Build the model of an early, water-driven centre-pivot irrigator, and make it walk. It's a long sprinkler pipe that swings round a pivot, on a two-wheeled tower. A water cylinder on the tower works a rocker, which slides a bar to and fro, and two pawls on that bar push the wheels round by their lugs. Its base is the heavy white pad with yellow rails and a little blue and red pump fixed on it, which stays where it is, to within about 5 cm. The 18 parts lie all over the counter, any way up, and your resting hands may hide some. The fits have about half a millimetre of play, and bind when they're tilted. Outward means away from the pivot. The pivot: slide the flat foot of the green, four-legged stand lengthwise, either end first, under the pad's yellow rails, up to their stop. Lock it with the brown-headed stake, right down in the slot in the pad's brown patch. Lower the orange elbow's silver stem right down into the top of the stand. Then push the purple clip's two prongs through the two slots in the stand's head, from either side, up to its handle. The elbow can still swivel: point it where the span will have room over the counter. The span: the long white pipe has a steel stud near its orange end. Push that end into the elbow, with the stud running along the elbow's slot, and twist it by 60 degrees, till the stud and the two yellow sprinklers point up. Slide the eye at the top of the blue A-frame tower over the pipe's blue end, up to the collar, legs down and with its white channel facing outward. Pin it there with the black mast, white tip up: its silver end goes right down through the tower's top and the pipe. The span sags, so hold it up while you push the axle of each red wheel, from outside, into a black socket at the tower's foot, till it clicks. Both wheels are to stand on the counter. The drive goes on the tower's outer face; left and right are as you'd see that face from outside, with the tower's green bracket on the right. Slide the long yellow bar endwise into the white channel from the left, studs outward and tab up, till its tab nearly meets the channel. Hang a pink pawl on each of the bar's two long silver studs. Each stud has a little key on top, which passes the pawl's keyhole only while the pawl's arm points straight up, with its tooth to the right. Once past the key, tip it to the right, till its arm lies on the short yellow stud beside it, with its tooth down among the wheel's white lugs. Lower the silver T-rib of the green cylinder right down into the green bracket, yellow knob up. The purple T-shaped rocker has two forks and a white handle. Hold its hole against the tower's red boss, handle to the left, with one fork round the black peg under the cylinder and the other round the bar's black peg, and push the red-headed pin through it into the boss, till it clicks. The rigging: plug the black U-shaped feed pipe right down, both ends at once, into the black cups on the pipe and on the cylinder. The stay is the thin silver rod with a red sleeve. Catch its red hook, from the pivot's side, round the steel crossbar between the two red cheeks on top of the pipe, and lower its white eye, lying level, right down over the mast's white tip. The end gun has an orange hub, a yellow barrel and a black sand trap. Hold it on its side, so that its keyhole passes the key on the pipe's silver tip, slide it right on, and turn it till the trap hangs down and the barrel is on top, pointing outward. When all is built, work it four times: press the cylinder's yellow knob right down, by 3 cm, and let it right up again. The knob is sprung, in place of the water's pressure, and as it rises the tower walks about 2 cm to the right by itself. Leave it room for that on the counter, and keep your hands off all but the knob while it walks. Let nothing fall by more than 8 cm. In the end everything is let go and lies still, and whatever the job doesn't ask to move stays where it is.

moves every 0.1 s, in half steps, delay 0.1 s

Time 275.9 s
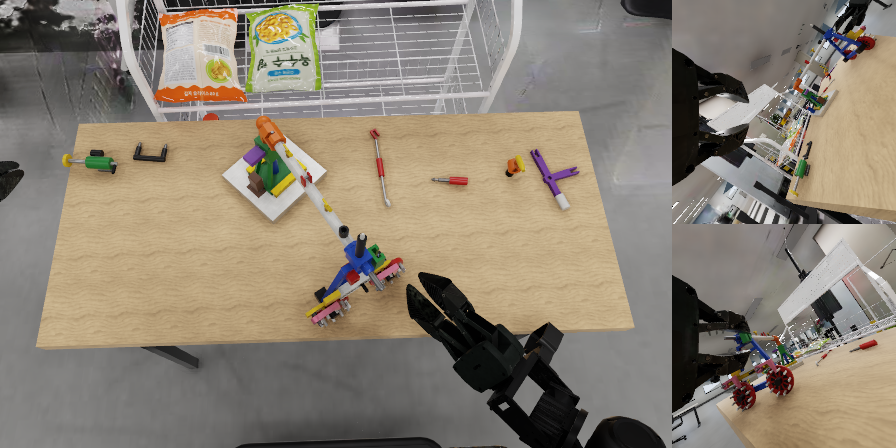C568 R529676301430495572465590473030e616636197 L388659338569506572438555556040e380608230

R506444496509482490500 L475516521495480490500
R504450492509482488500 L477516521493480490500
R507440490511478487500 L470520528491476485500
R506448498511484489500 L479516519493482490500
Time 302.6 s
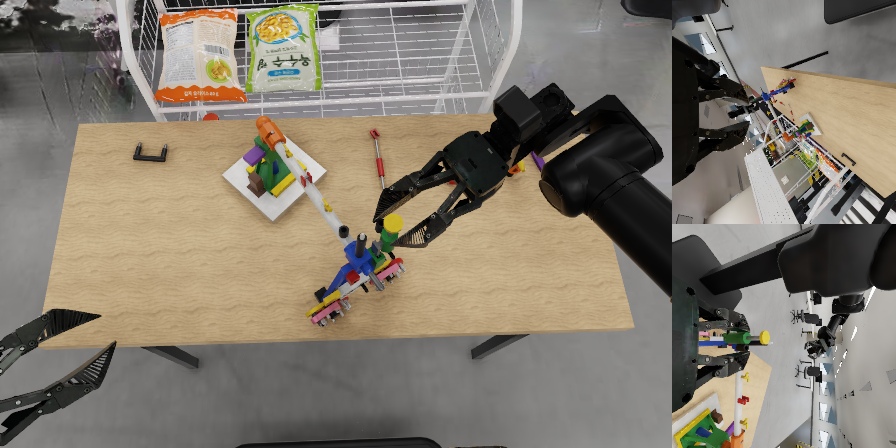C568 R516656310419526447445497583035e600622267 L440638275567540562456454577030e396585155

R500506500
R498506498
R498508498
R500508498
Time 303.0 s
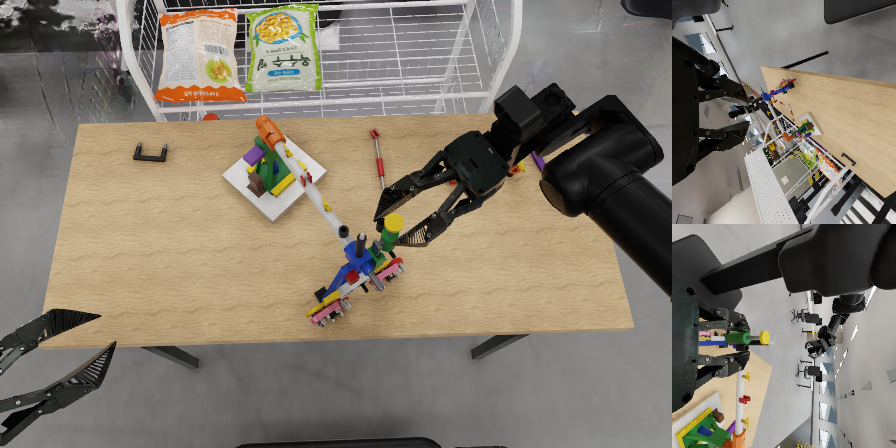C568 R516656310419526448445497584035e600622267 L440638275567540562456454577030e396585155

R500510496e500492506
R500510496e500490506
R502510500
R502508500
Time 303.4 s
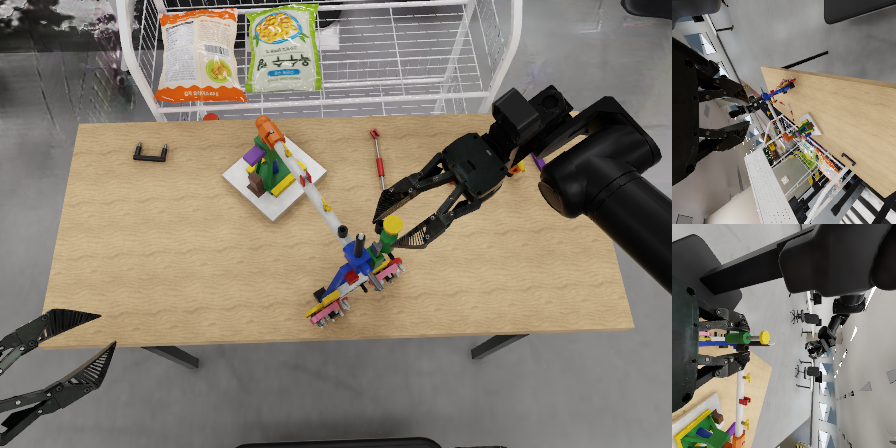C568 R516657310419526447445497583035e600621268 L440638275567540562456454577030e396585155

R500508500
R500510500
R498512498
R498514498
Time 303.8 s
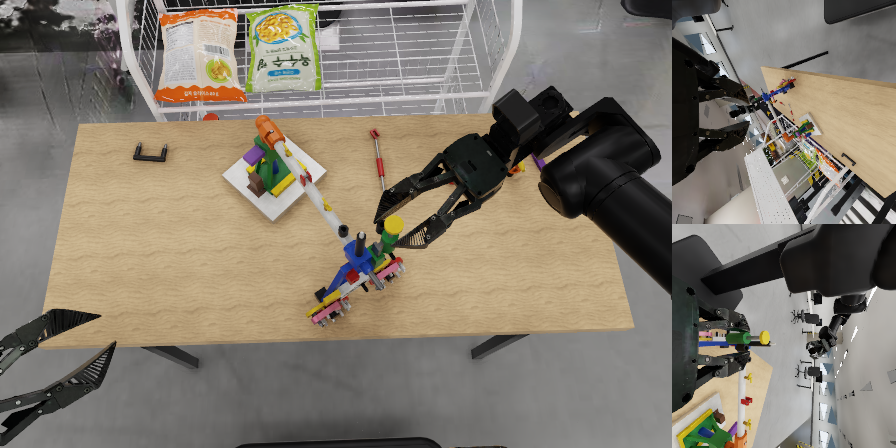C568 R516658310419526447445497583035e600621268 L440638275567540562456454577030e396585155

R498516498
R498518498e494496508
R498518500e492496508
R502518500
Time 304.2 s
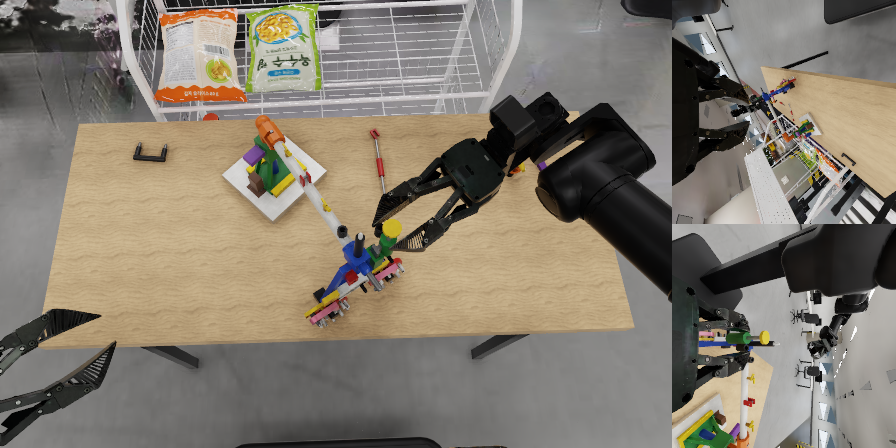C568 R516660310419525447445497583035e599621269 L440638275567540562456454577030e396585155

R500516500
R498518500
R498518500
R500516500
